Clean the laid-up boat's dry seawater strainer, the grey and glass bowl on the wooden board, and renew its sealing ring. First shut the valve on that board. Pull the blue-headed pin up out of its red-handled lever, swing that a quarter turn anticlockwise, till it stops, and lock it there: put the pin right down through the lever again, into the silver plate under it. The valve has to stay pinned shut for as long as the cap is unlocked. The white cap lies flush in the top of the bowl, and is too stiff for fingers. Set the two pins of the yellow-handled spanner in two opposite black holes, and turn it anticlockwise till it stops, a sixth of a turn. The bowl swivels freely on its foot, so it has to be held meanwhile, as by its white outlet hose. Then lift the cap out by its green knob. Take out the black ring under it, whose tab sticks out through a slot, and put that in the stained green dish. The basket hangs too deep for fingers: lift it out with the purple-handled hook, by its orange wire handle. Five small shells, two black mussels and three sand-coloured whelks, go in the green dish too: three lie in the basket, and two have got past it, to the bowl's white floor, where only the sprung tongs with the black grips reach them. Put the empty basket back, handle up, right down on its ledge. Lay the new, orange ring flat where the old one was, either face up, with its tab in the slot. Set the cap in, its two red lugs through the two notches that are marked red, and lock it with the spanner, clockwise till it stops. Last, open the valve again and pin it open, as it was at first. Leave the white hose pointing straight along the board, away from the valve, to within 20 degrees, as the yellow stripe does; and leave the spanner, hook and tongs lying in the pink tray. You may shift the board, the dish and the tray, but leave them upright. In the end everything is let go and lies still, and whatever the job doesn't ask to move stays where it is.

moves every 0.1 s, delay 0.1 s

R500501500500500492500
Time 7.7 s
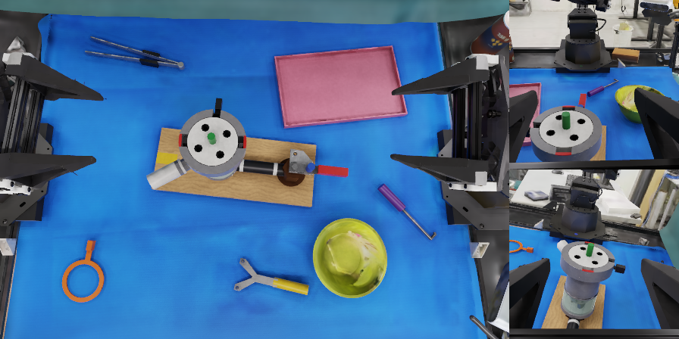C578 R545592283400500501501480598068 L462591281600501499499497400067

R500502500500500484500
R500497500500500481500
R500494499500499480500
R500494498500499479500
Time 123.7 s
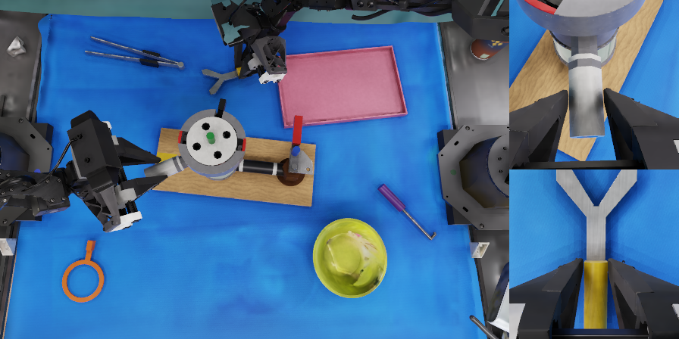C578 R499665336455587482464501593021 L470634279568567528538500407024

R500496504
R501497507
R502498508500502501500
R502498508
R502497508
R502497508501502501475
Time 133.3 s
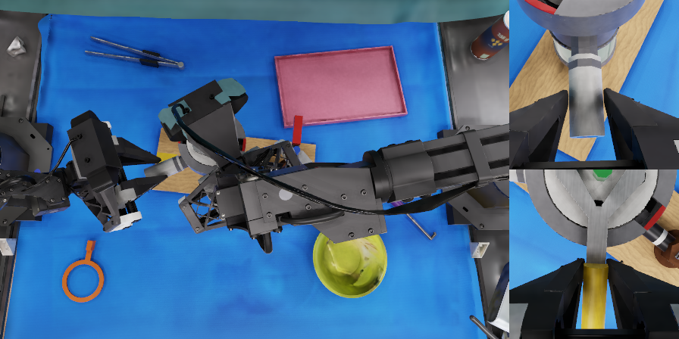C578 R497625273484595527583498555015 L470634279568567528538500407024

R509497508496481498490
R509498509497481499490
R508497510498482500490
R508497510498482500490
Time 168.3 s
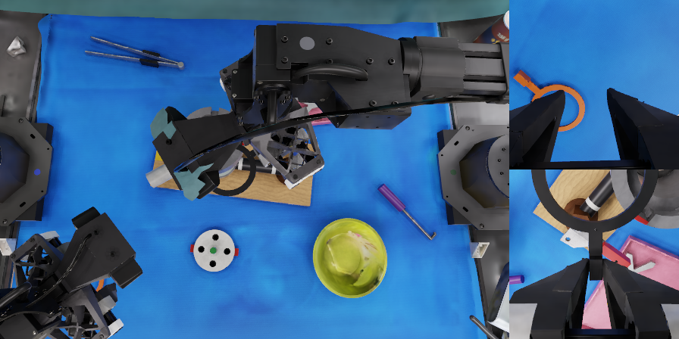C578 R510614283504600501446501584008 L452633238511599511564501423028

R506501492498508500492
R512502485497517500492
R516499480496521500492
R517493478496521501492
R517492478496521502492
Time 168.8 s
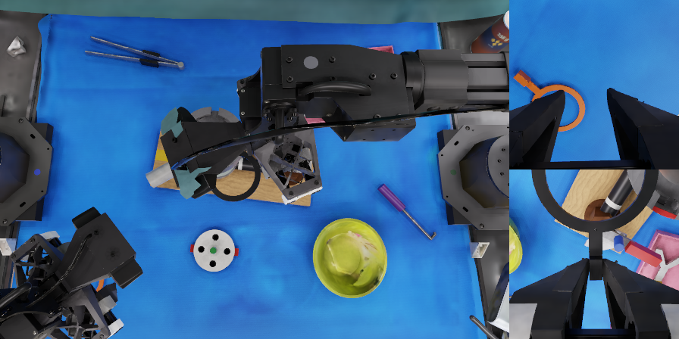C578 R514617278506600497465505594008 L452633238511599511564501423028

R518493478496522501492
R518495479495522501492
R518495479495521500492
R517494480495521500492
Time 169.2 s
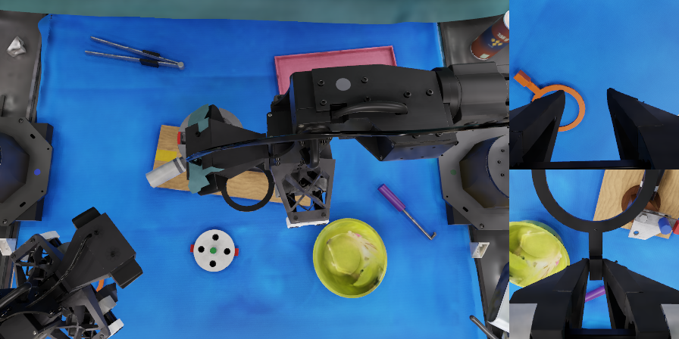C578 R519617270506599491493509599008 L452633238511599511564501423028

R517495479495522500492
R518495479496522499492
R517496479496521499492
R517496479496521498492
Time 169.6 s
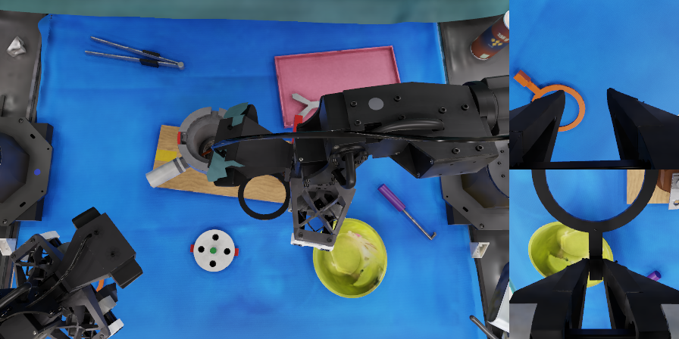C578 R525617263505599485522513597008 L452633238511599511564501423028

R517496478495521498492
R517497479495521498492
R517497479495521497492
R517497479495521497492
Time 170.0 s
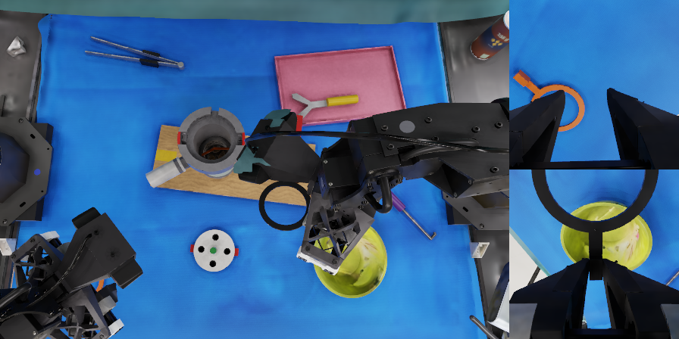C578 R531618255504598479549516586008 L452633238512599511564501423028

R518498480496521496492
R517499480496521496492
R517500480495520496492
R517502480495520495492
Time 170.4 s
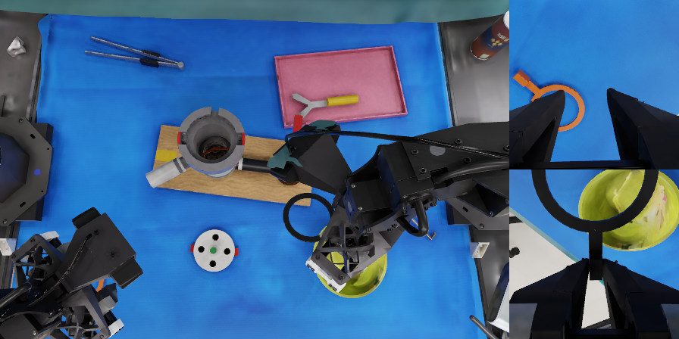C578 R537619247504596473572516568008 L452633238512599511564501423028

R517503480495520495492
R517506481496520494492
R516507481496520493492
R516511483496520492492
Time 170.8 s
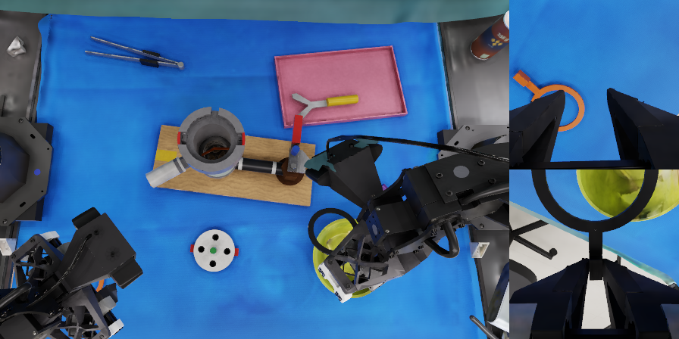C578 R543621240503594467588512545008 L452633238512599511564501423028

R515514485496521492492
R512516487496520493492
R510516489496517493492
R507513493497513495492
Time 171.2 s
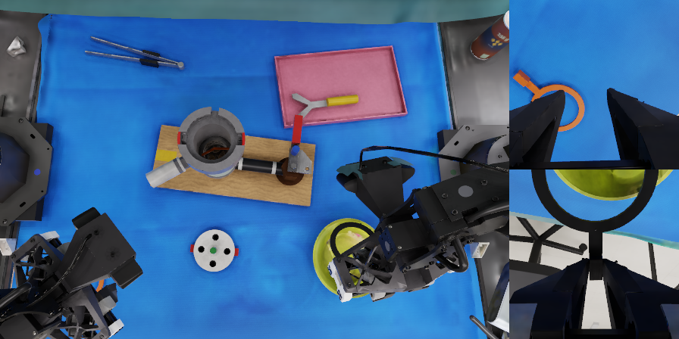C578 R548626235504593462598504521008 L452633238512599511564501423028

R504512496498509497492
R502511497498507498492
R501510498499505498492
R501509498499505498492
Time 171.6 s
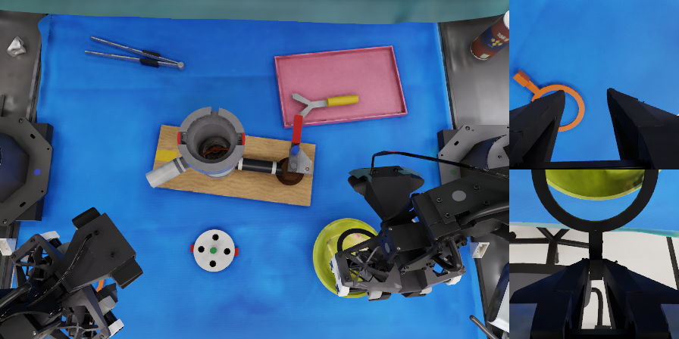C578 R549630233503591459600501509008 L452633238512599511564501423028

R501510498499504498492
R502511498499504498492
R501512499499504498492
R501509499500503498492
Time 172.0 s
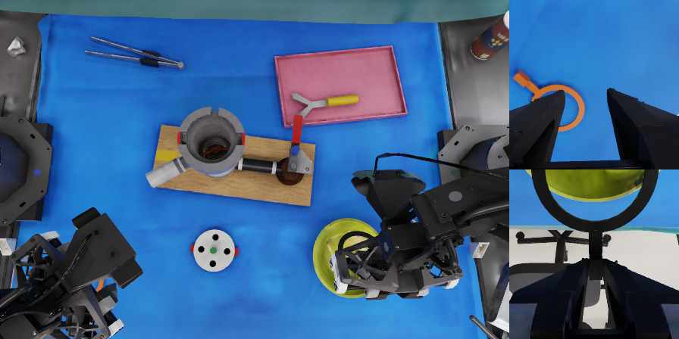C578 R549632232501590457600500503008 L452633238512599511564501423028

R501508500
R501505500
R501504500
R501504500
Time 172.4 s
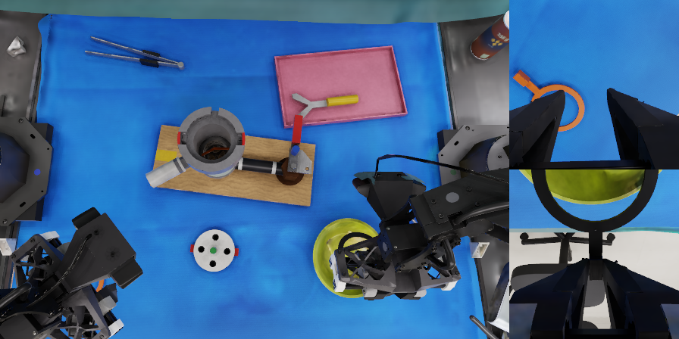C578 R549633232501590457600500501008 L452633238512599511564501423028

R501504501
R501503501
R501502501
hold
hold
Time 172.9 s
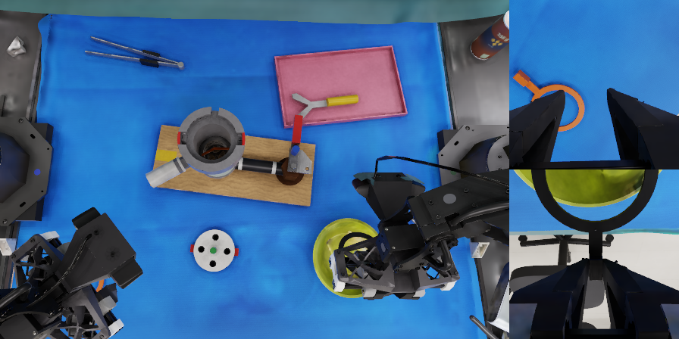C578 R549634232502590457600499501008 L452633238512599511564501423028

hold
R501513500501500498492
R502525499501500496492
R503521499501499496492
R501519498
R500519498
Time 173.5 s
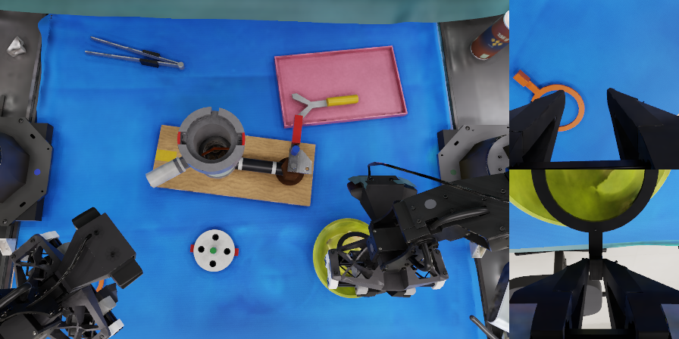C578 R550641232506591459600494501008 L452633238512599511564501423028

R500519498
R500512499
R499510499499500502492
R498509498
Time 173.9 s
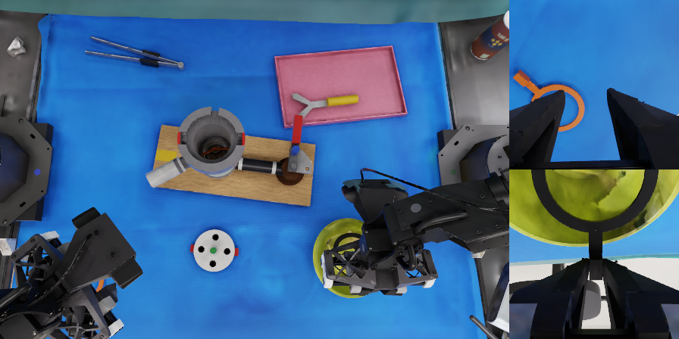C578 R550646232506591459600494501008 L452633238512599511564501423028

R497509498499499503492
R497508498
R498508498
R498508498499500502492
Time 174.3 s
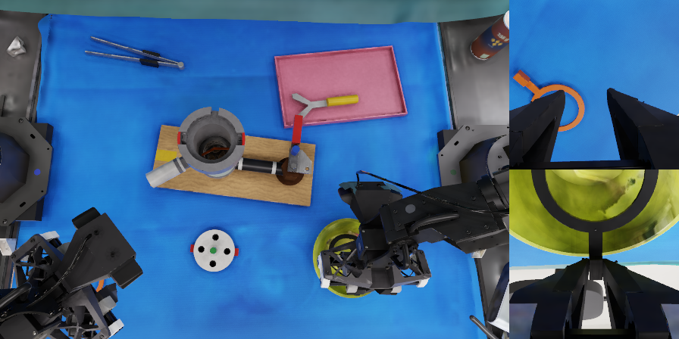C578 R549649231504591458600496501008 L452633238512599511564501423028

R499507498
R499504498
R500501499
hold
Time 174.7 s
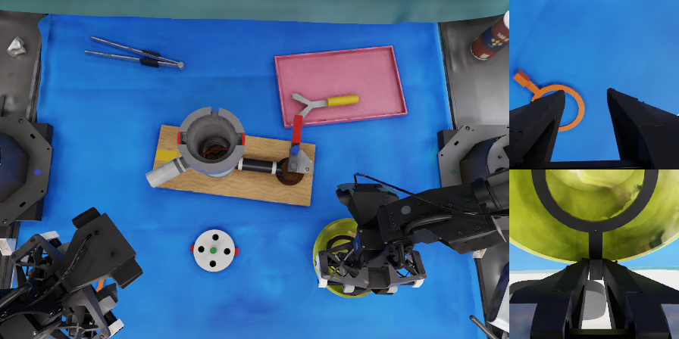C578 R548651231502590457600498501008 L452633238512599511564501423028

hold
hold
R500500499500499501514
R500500499500499501514
R500500499500499501511
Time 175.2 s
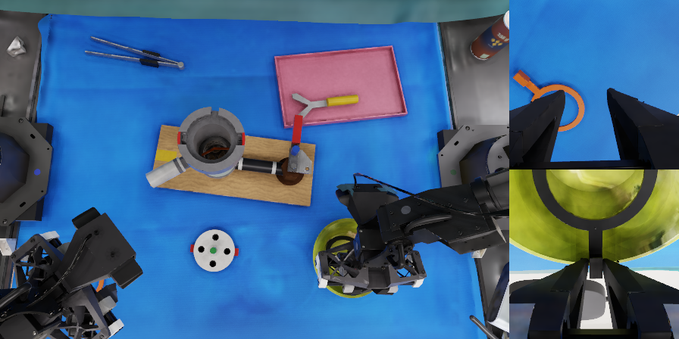C578 R548652231502590457600498501015 L452633238512599511564501423028

hold
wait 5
R496491501499500502500
R492482503498501504500
R492474506498501504500
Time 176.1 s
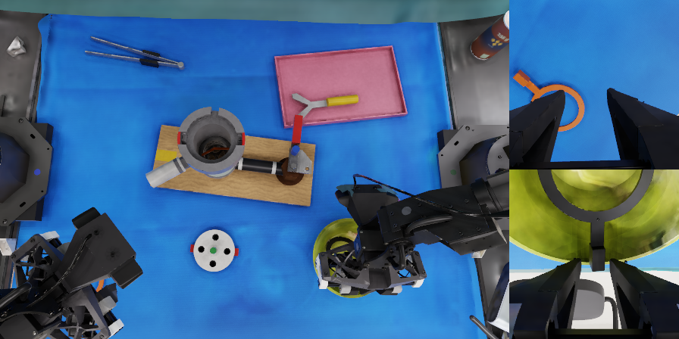C578 R548651231502590457600499502021 L452633238512599511564501423028

R493471508499501503500
R502474518503497503500
R510477528506494504500
R509484524505495503500
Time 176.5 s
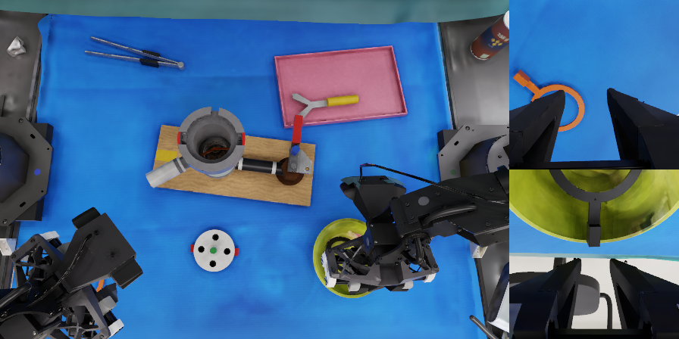C578 R550644234501591458600502506021 L452633238512599511564501423029

R513495528507492503500
R518504532510488504500
R514503526508491503500
R514505527508490504506
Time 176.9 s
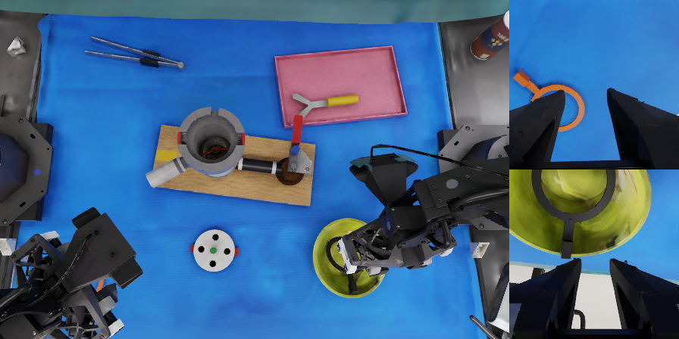C578 R555642242502594466598504518021 L452633238512599511564501423029

R516507531509487505506
R518509536511485505508
R519510538511484505505
R520510538511484504506
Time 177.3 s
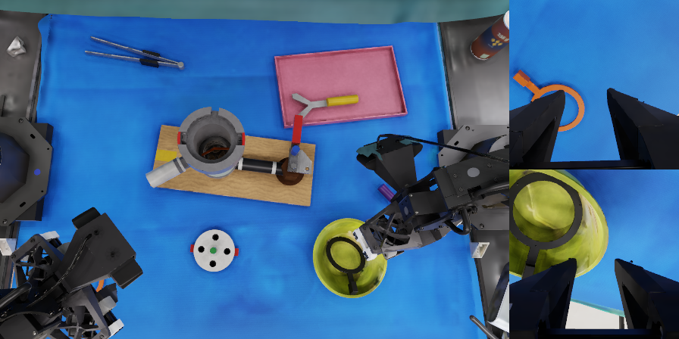C578 R562645252503597477593506537029 L452633238512599511564501423029

R519510538512484504505
R519511535511485502500
R518510530510487500500
R516509525508491499500
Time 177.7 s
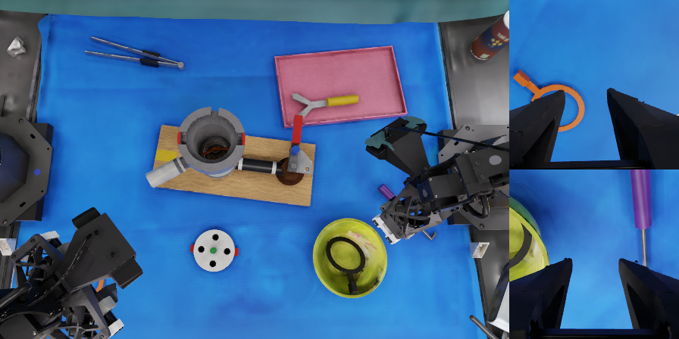C578 R569648263503599489583504556034 L452633238512599511564501423029

R512506519506494498500
R507508515504495500500
R503510513504496501500
R501510512503497501500
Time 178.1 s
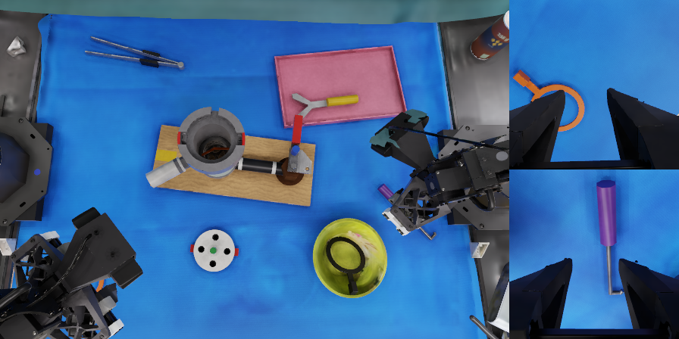C578 R574651268504600496577500564034 L452633238512599511564501423029

R501509510503498501500
R501509510503498501500
R502509509503498500500
R502509509503497500500
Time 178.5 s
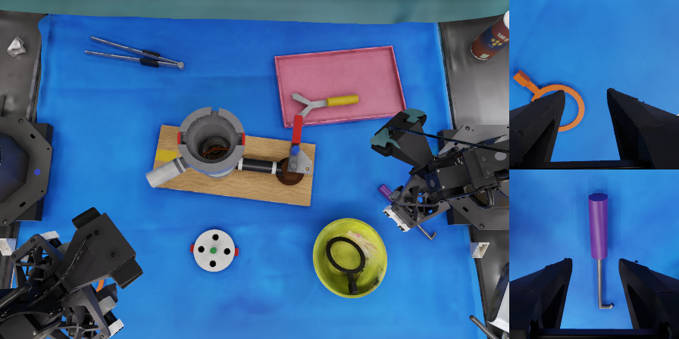C578 R574653271502600498574500567034 L452633238512599511564501423029

R502509509502498500500
R501506507
R500504505
R500503504
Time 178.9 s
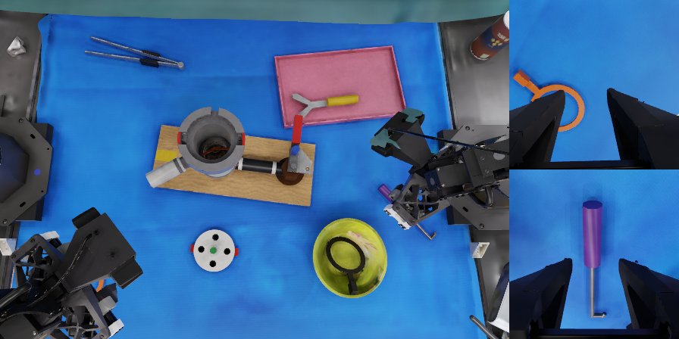C578 R575655272501600499572500569034 L452633238512599511564501423029

R500503504
R500502504
R500502504
R500502503
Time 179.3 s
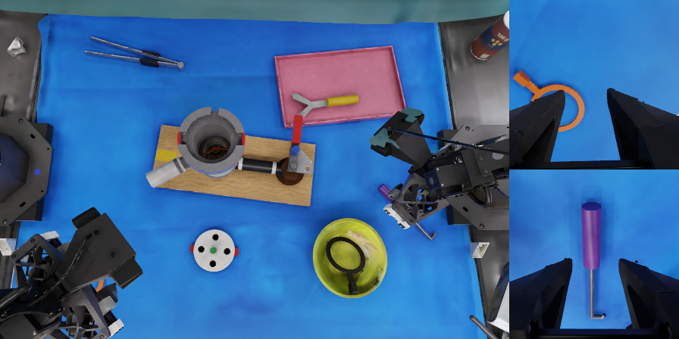C578 R575655272501600500572500569034 L452633238512599511564501423029

hold
hold
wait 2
R500509501501500498500
R499516502501500497500
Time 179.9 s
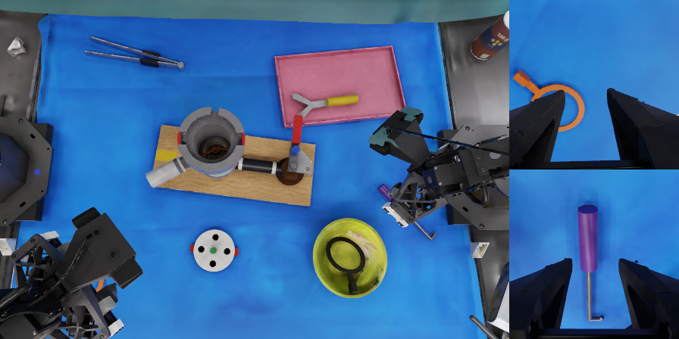C578 R575656273502600500572498569034 L452633238512599511564501423029

R499517502501500496500
R499515501
R499513500500500500500
R499511499
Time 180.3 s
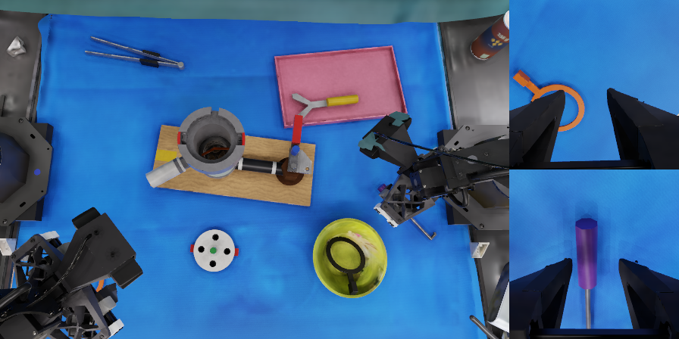C578 R574661273505600501572495569034 L452633238512599511564501423029

R499510500
R500509500
R500506500
R499503499499500502500
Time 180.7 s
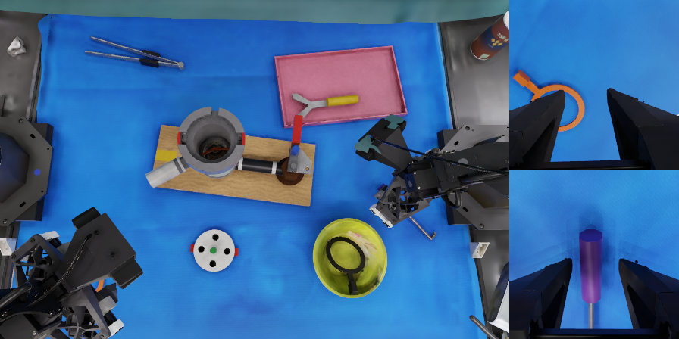C578 R573665273504600501572496569034 L452633238512599511564501423029

R496502499499500503500
R497501499
hold
hold
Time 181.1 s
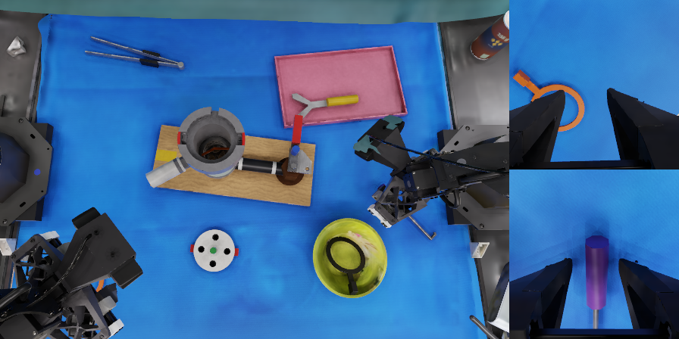C578 R572665273501600501572498569034 L452633238512599511564501423029

hold
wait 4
R500499500500500500465
R500499500500500500465
R499499500500500500479
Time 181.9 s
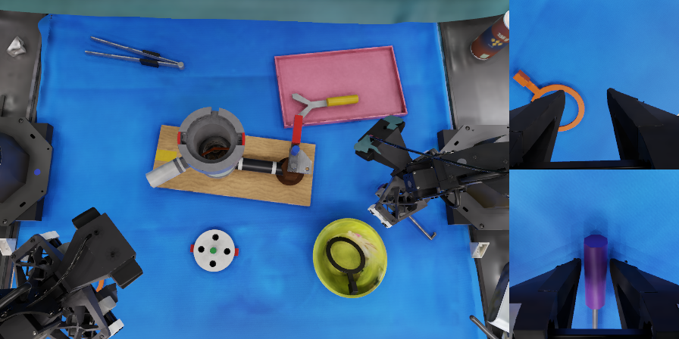C578 R572665273502600501572498569018 L452633238512599511564501423029

R500499500500500500485
R500499499500500500485
R499499500500500500485
hold
hold
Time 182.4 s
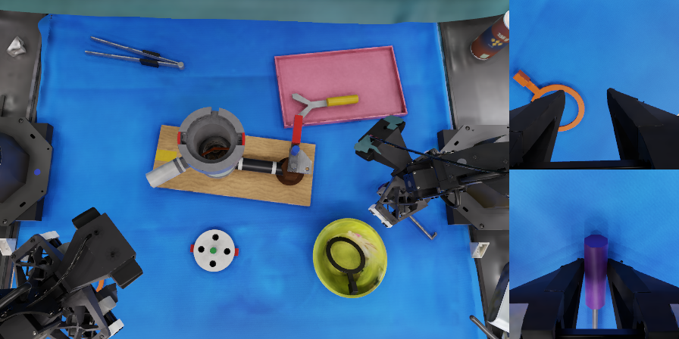C578 R573665273502600501572498569015 L452633238512599511564501423029

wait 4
R490478496499502503490
R481456492499505505490
R474444488499510504490
R470443485499514502490
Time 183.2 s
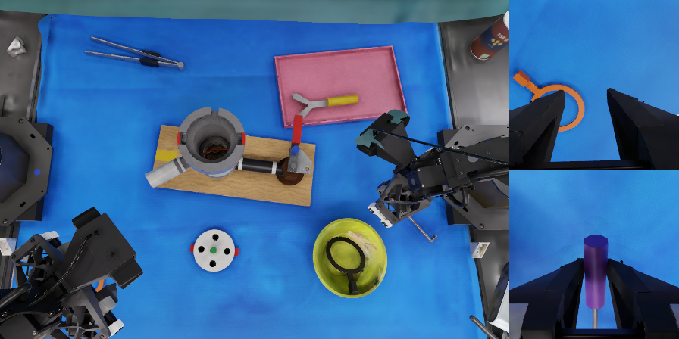C578 R568656272499600500576501565015 L452633238512599511564501423029

R466447482499515501490
R462450480499515500490
R462463480500513499490
R463474480500512498490
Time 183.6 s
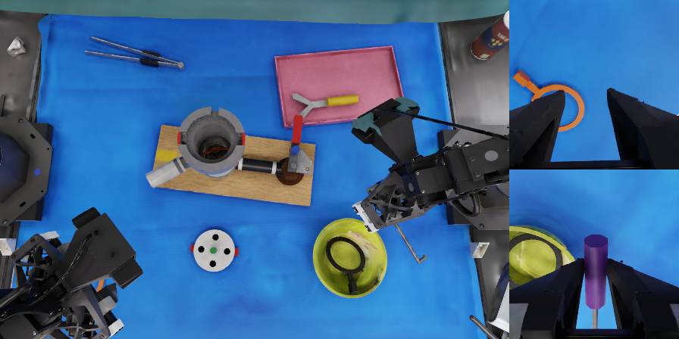C578 R556638267498600499587502550015 L452633238512599511564501423029

R467482481500510498490
R466491481500510498490
R464497480501511497490
R466500480501510497490
